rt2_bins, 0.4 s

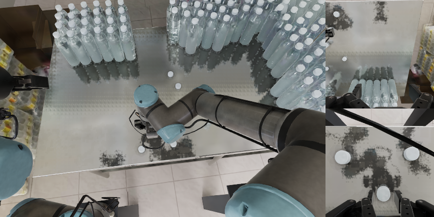R 350 56 33, 0 0 -100, 0 100 0, 42. L 373 363 413, 47 0 -88, 1 100 0, 87. Camera 55 27 866, 42 -3 -91, -11 -99 -2

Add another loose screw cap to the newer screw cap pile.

0 127 128 119 128 128 128 134 128 128 128 128 128 128 2
